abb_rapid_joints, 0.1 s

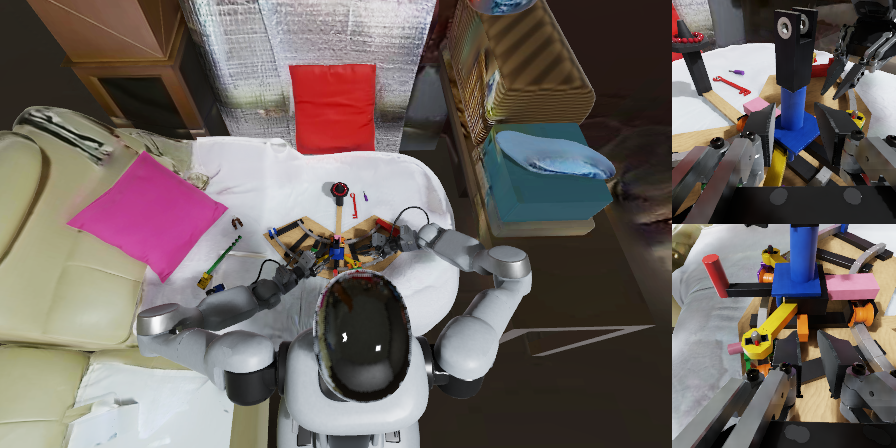R joints -1 49 -76 62 57 22 -45, 475 -59 118, 4 87 -50, 100 -7 -4, 18. L joints 26 -35 59 -97 -49 -23 -5, 454 57 164, 62 -74 -27, -76 -65 3, 34. Camera -80 34 1396, 47 -1 -88, -2 -100 -1
T_ROB_R: MoveAbsJ [-1.0,49.1,-76.4,62.5,57.1,22.1,-45.4], vmax, fine, tool0;
T_ROB_R: g_MoveTo 17.9;
T_ROB_L: MoveAbsJ [26.2,-34.6,59.1,-96.5,-48.6,-23.0,-5.0], vmax, fine, tool0;
T_ROB_L: g_MoveTo 34.3;

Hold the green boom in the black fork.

T_ROB_R: g_MoveTo 17.2;
T_ROB_L: MoveAbsJ [26.2,-34.5,59.2,-96.3,-48.6,-22.7,-5.2], vmax, fine, tool0;
T_ROB_L: g_MoveTo 34.7;
